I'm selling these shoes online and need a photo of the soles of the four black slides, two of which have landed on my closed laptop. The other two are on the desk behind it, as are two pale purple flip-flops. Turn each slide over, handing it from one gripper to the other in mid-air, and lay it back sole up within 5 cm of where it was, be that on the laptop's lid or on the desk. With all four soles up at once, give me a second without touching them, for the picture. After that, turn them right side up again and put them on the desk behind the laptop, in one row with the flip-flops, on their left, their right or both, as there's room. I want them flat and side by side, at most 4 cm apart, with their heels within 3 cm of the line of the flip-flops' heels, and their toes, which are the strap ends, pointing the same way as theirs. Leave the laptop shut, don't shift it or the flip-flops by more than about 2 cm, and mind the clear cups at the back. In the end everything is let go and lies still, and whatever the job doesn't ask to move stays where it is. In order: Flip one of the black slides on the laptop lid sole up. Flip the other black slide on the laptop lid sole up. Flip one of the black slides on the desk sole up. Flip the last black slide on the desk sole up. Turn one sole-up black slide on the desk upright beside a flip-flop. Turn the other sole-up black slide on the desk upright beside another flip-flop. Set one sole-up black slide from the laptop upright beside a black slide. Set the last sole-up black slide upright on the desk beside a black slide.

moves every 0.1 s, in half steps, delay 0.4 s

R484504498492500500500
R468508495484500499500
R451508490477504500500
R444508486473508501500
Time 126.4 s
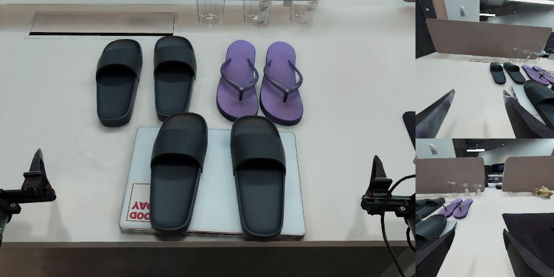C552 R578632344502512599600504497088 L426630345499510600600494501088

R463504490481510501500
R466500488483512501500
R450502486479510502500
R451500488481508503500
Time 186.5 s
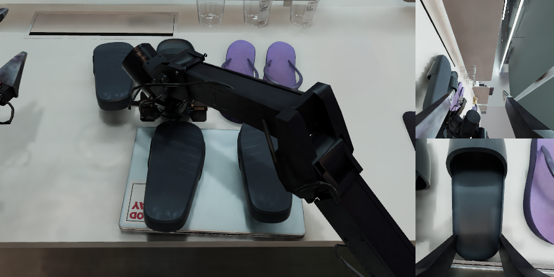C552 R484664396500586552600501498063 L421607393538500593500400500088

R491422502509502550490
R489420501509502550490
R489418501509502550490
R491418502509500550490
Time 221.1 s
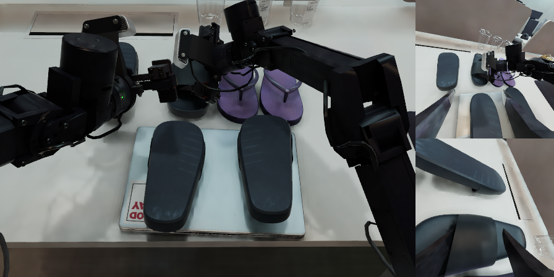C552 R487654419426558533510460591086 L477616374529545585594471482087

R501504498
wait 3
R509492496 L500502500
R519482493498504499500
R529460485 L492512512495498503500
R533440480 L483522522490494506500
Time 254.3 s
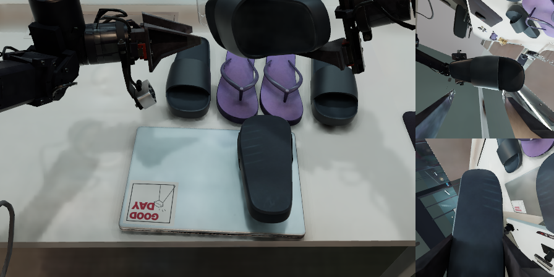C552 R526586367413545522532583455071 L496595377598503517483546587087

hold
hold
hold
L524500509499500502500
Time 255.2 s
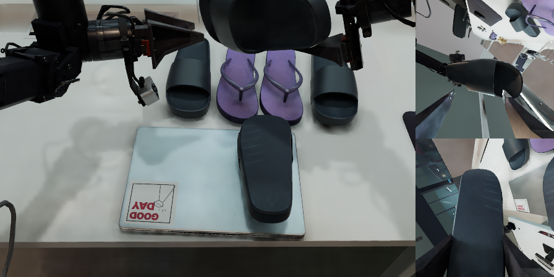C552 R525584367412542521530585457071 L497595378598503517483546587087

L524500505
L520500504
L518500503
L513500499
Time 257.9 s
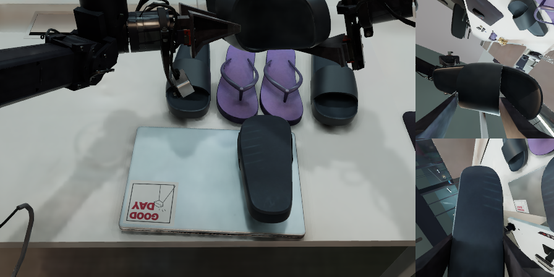C552 R525583366411541520530586458079 L511595382598505518482546587067

R576524519505508481500 L450514500480486498490
R564540501506506473500 L452508509474480497490
R542560483509506461500 L453510518470474496490
R528572475513508454500 L454514522470474496490
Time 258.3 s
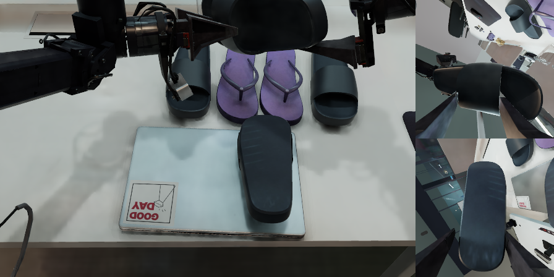C552 R530581367409537519527587459087 L508598382598506521479549584067

R519574470516510451500 L456516523470474496490
R513572475517510449500 L456516523470474496490
R510572480517510449500 L457516525470474496490
R510572480519512449500 L459516526471474494490
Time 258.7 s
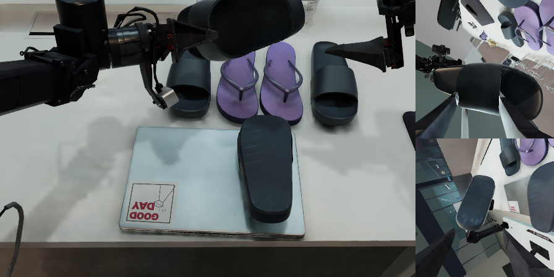C552 R538584365413545522536586465087 L500603384594511533468563571067

R511570482519512449500 L461516526471474494490
R511566484519514449500 L463516527470474496490
R510568486518516451500 L463516529470474496490
R512566489520516452500 L463514529471474494490
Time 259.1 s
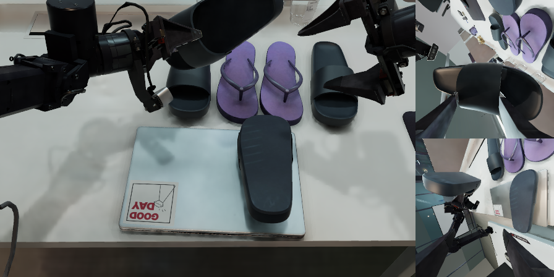C552 R536594356425561527556579475087 L493609389587519546457575550067

R513562491520516452500 L464514531471474494490
R512560493522518450500 L466518532471474494490
R512560493522518450500 L466520532471472494490
R514558496524518451500 L466520532471472494490
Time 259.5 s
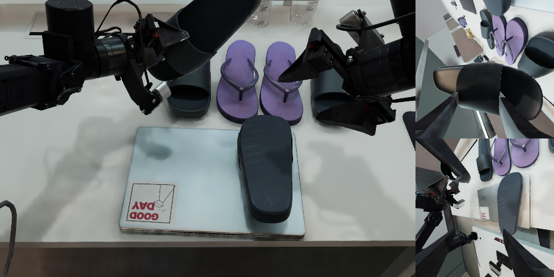C552 R532604348441573534573566485087 L487615394578529555451583525067

R515556498526518453500 L468520532471474494490
R515554498528518454500 L468520532471474494490
R516554502528518452500 L468522532469474493490
R517554507530518452500 L468520532471472494490
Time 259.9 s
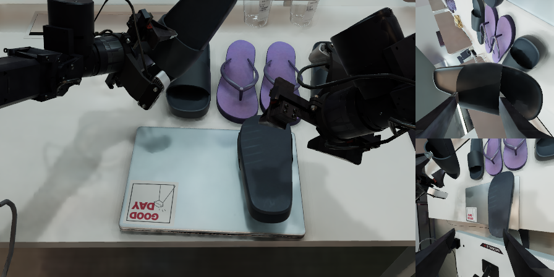C552 R527614341459581542587548492087 L481621399568540562449586499067

R520554512532518453500 L468522531471472494490
R518550516533516455500 L470522531471472494490
R523536523530514461500 L472524532469472493490
R525522528529514464500 L471524529469472493490
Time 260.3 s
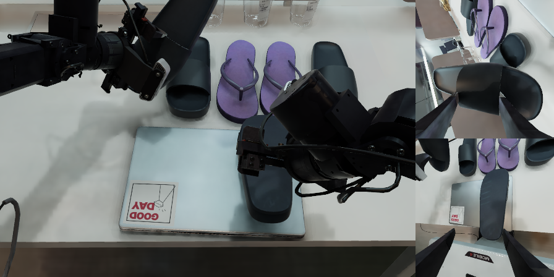C552 R524625335478583551596527497087 L475628404557553563452584473067

R529504531525514476500 L471526529469472493490
R530494527519512483500 L471526527471472494490
R528486527518512488500 L471526527471472494490
R526486524518510488500 L474528526469472493490
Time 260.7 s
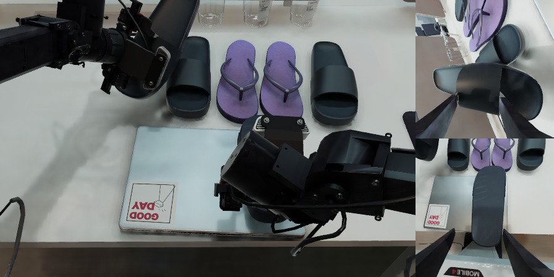C552 R522635333496581559600507498087 L470635409546565560459576449067

R526486524518510488500 L474530526469472493490
R526488524516510488500 L475532522469472493490
R523490521513510489500 L476534520469470493490
R519492514510506493500 L479534517469472493490
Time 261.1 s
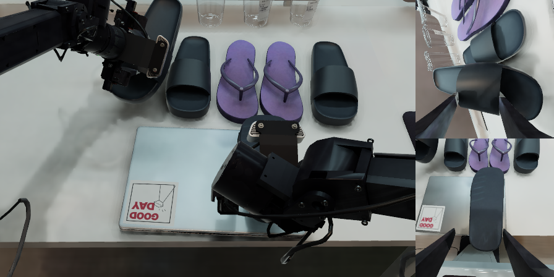C552 R522637334499579561600503497087 L466641413537575555469566431067

R512494510508504494500 L483520508479480494490
R507496506 L487518503485486496490
R503498503 L490514506489488495490
L492516508491490495490
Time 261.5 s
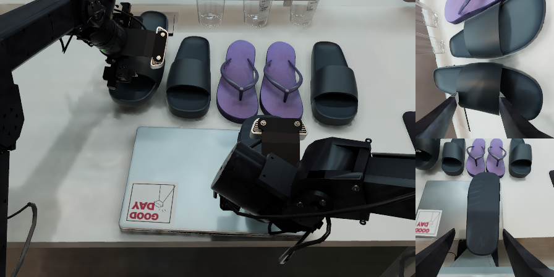C552 R524636336503576565600500495087 L463649418528586543485549414067

L491512504493492496490
L491500502497494497490
L495492503
L495488505
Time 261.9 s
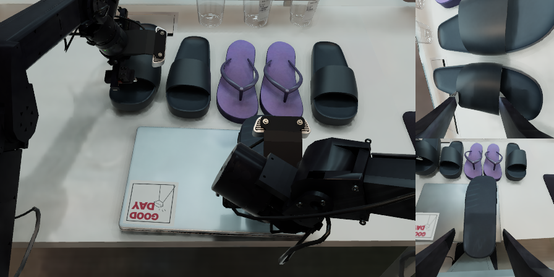C552 R526635337506574567600498493087 L461655419525590537493540408067

L495490505
L495490503
L495492503
L498498501
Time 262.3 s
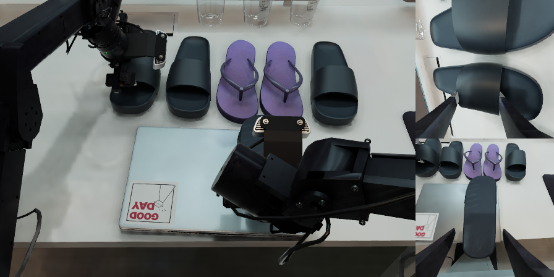C552 R526636337506574567600498493087 L460657419524591535495537407067

L499504502
L502508501
L502510501
L502512501
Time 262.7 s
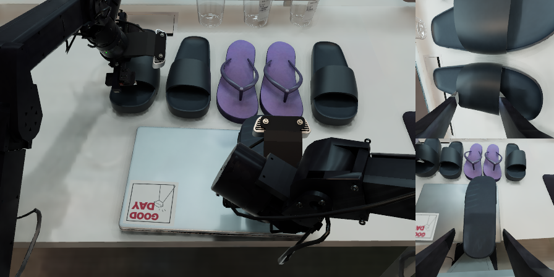C552 R526635337506574567600498493087 L460657419524591535495537407067

L502510501
L502510501
L502510501501500498521
L502508501501500498521
